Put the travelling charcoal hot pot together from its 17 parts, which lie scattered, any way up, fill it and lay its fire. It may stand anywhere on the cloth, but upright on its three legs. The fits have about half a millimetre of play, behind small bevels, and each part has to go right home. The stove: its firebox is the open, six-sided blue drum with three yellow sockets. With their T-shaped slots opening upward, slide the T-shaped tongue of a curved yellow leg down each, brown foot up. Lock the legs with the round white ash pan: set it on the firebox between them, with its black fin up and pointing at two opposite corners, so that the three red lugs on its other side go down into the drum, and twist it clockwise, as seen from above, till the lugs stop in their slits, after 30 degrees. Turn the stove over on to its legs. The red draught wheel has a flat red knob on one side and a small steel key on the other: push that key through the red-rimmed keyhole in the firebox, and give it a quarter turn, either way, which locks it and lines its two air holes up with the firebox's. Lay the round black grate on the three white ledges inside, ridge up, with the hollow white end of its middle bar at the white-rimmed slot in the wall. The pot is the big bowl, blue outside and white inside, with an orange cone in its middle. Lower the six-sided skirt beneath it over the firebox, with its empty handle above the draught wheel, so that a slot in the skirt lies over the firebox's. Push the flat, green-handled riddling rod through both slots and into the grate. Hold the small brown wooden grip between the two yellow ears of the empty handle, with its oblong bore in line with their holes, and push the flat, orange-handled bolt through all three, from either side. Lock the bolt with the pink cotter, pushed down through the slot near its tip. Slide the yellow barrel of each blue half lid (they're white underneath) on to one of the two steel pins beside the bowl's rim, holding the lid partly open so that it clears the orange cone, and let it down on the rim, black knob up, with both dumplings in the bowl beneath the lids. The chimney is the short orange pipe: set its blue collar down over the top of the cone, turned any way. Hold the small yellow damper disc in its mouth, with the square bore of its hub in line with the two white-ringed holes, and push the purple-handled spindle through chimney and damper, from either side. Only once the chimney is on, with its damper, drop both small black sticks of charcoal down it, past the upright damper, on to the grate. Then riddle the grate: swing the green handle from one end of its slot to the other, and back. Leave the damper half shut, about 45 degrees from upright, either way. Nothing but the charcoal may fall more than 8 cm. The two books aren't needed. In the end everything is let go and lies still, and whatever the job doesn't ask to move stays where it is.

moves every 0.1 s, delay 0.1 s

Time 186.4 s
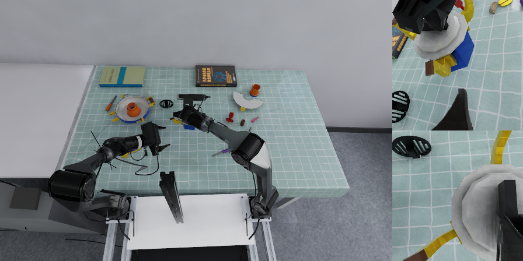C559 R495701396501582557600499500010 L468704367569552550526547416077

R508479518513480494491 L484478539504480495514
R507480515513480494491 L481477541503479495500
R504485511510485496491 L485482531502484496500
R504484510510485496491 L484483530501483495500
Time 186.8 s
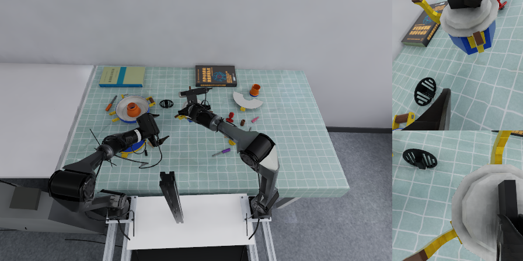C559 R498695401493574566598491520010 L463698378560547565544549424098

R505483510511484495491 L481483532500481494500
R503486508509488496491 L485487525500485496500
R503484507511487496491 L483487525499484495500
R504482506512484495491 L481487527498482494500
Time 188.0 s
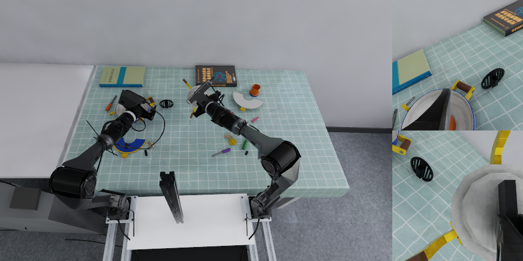C559 R506680403470552580569454555010 L443683401521542588590527466098

R500480492516483493491 L488500508490484486500
R499482492514485494491 L492502505490487487500
R498485493512487495491 L495503504491490489500
R498487493511489496491 L498504503492492491500
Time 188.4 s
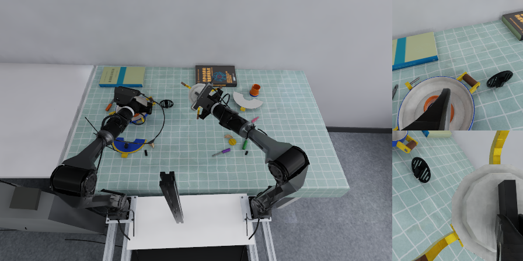C559 R508676401462543582554439558010 L438682403512548587598510481098

R498488493510490497491 L501504502493494492500
R498489493509490498491 L501504501493495492500
R497489492509490498491 L502503501493495492500
R496490494507492500491 L503503501495496494500
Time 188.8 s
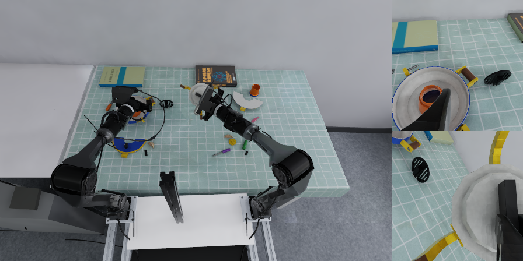C559 R509674399457538582544430556010 L437682403510553584599499489098

R496492496504495501491 L502503502496498497500
R496493498502497502491 L502503502
R496495499501498503491 L502502502
R496495500501498503491 L502502502
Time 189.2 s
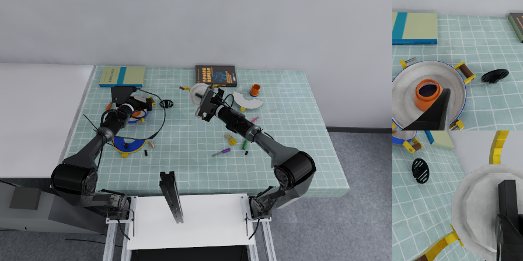C559 R509672398454536581540427555010 L437683403510555583599494492098

R496495500501498503491 L502502502
R496495499501498503491 L502501503
R496495499501498503491 L502501503
R496495499500498503491 L502502502
R496495499500498504491 L502502502
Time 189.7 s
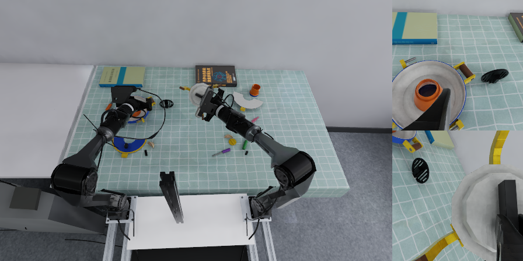C559 R509672398454536581540426555010 L437682403510555583599494492098

R496495500500498504491 L502502502
R496495500500498504491 L502502502
R496495499500498504491 L502502502
R495495499500498504491 L502502502
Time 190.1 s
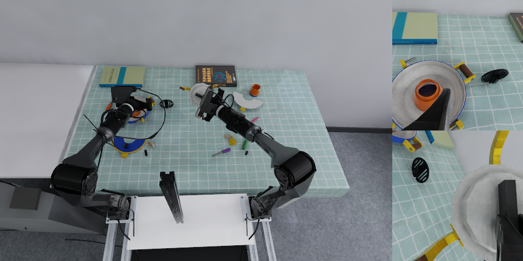C559 R509672398454536581539426555010 L437682403510555583599494492098

R497492494505494501491 L504503501495497495500
R499488488510489497491 L506503499491494489500
R500486483515486494491 L511503496488493484500
R499485480517484493491 L516503494486494482500
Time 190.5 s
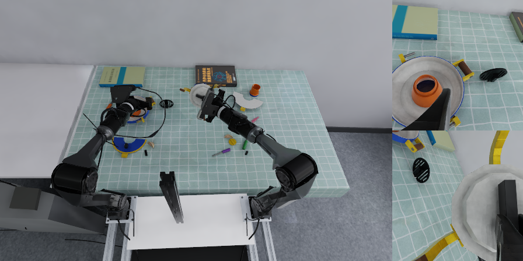C559 R510672396451534580533422553010 L438682402510558581599488496098

R498486478517484493491 L521503493485495481500
R498487477516484495491 L525502492485497480500
R498488476517484494491 L529500490485499480500
R498489474517484494491 L532498488485500480500
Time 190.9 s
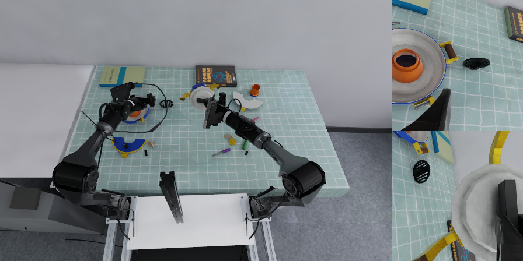C559 R511669389441526577515410542010 L443682400518566573594467507098

R498490473517484494491 L535495487486502481500
R498490472517485494491 L537493486486504481500
R498491470518485495491 L539489484486505480500
R498492469518485495491 L540487483486507480500
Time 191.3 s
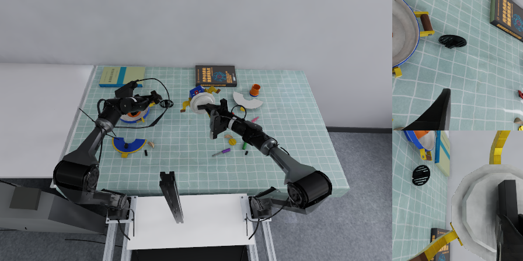C559 R511667380432520570498403525010 L453679395533571563584448513098

R498493469517485496491 L541483482487508480500
R498494469517485496491 L542481481488510481500
R498494478511489499491 L531486486492508487500
R498495479510490500491 L530485485493509487500
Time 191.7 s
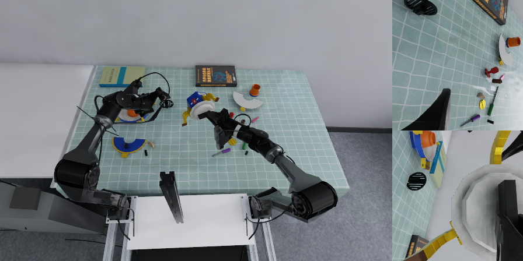C559 R512667370423514562485401504010 L464673390552568551572433517098

R498495479510491500491 L531482483493510486500
R498495483508493501491 L527484485494509488500
R498495486506494502491 L530483483494510487500
R498495490504495503491 L531484482494511486500
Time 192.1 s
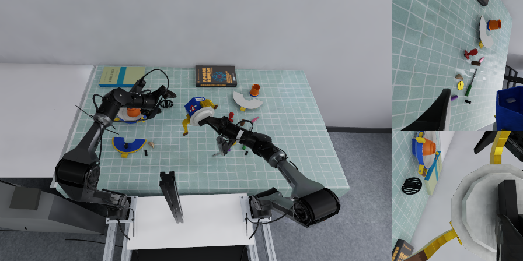C559 R511667364418512556480402492010 L472668385565563543563424517098

R499495494502497503491 L527487485495511489500
R498495497500498504491 L525491486496511488500
R498494499499499505491 L524494487496510488500
R498494500499499505491 L523497487496509488500
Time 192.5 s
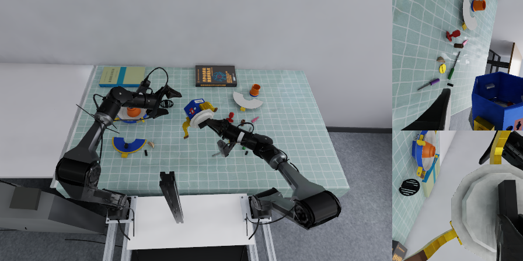C559 R511667362417511554479403487010 L479663381576555534553417516098

R499494500498499505491 L518500489497508491500
R498494500498499506491 L516501490497507492500
R498494500498499506491 L514501492498507493500
R498494500498499506491 L514502492498506492500
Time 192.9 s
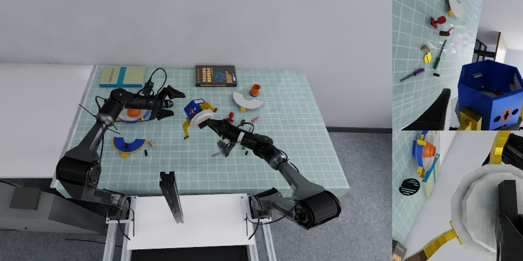C559 R511667362417511554478403486010 L484662379583547529545412516098

R498494500498499506491 L514502492498506492500
R499494500498500506491 L513502493498506493500
R499494501498500506491 L512500493498505494500
R499494501497500506491 L511500493498505493500
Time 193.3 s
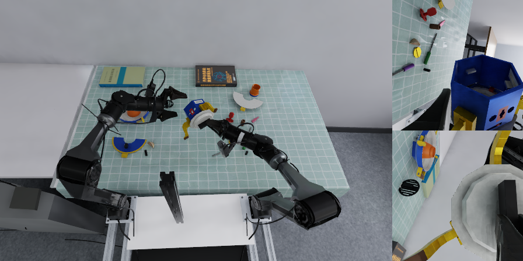C559 R511668362416511554478403486010 L487662377587541526538409516098

R498494501497500506491 L509501494498505495500
R498493501497500506491 L507501495499504497500
R499494501497500506491 L506502496499504499500
R499493502497500506491 L505502497499503499500
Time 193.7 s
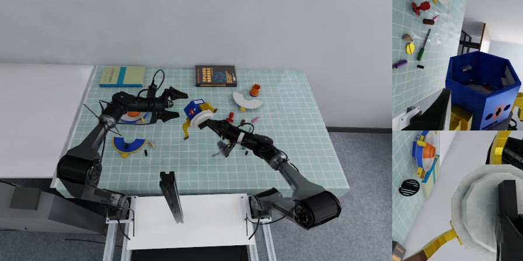C559 R511668362416511554478403486010 L488661377589537524534407516098

R498494502497500506491 L505502497499503499500
R498494501497500506491 L505502497499503499500
R498494501498500506491 L505502496499503499500
R498494502498500506491 L505502497499503499500
R499494502497500506491 L504502497500503500500
R499494502497500506491 L503502497
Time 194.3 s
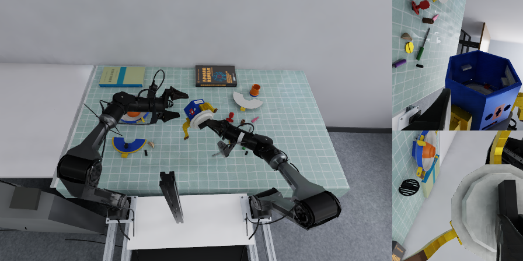C559 R511668362416511554478404486010 L488661377590537524534407517098

R498494501497500506491 L503502497
R498494501497500506491 L503502497
R498494502497500506491 L503502497
R499494502497500506491 L503502497
R499494502497500506491 L503502497
R498494501497500506491 L502501498
R498494501497500506491 L502501499
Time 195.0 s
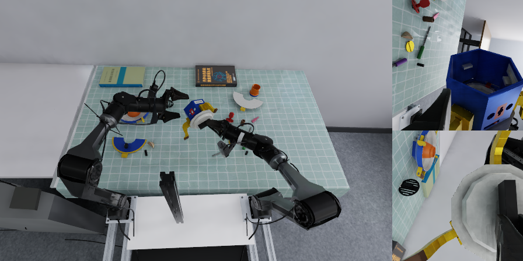C559 R511668362416511554478404486010 L489662376590537522534407516098

R498494501497500506491
R499494502497500506491
R499494502497500506491
R498494501497500506491
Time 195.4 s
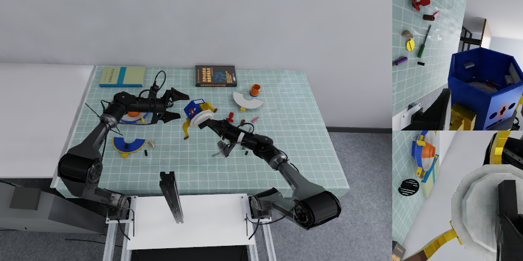C559 R511667362416511554478403486010 L489662376590537522535408516098

R498495501497500505491
R499495501497500505491
R499495501498500505491
R499495501498500505491
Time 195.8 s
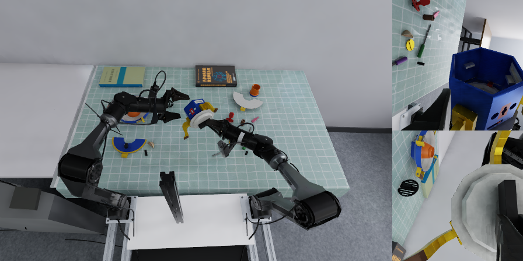C559 R511667362416510554479403487010 L489662376590537522534407516098

R499495501498499504491
R498496501498499504491
R498496501498499504491
R498496501498499504491
R498496501498499504491
R498496501498500504491
R499496501498500504491
R499496501498500504491
R499496502498500504491
R498496501498500504491
R499496501498500504491
R499496502498500504491
R499496502498500504491
R499496501498500504491
R498496501498500504491
R498496501498500504491
R499496502498500504491
R499496502498500504491 L501501500
R499496502498500504491 L502501500500500499500
R499496502498500504491 L504504500
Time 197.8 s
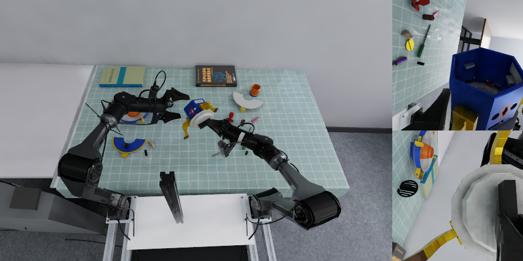C559 R511667362416510554480403487010 L490662376590537521534407516098

R499496501498500504491 L506506501500499498500
R499496501498500504491 L505507501
R498496501498500504491 L504509501500499499500
R498496501498500504491 L504509502500499499500
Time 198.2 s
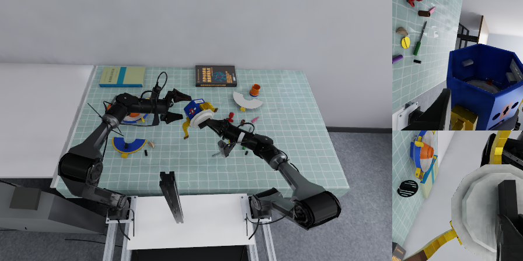C559 R511667362416510554480403487010 L492662375592535520532406514098

R499496502498500504491 L504509502
R499496502498500504491 L504509502
R499496502498500504491 L503508502499498499500
R499496501498500504491 L501507503
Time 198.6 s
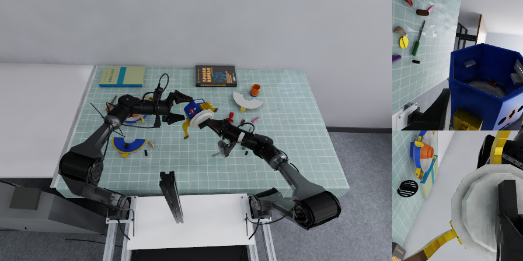C559 R511667362416510554480403487010 L493663374592533520531406514098

R499496501498500504491 L499506503
R498496501498500504491 L499505502
R498496501498500504491 L498505502
R499496502498500504491 L498505502
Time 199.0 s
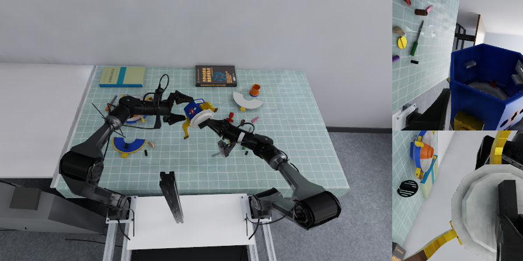C559 R511667362416510554480403487010 L494664375592532520530406514098

R500496502498500504491 L498505502
R499496502498500504491 L498505502
R498496501498500504491 L498505502
R499496501498500504491 L499504502
R499496502498500504491 L499502502
R499496502498500504491
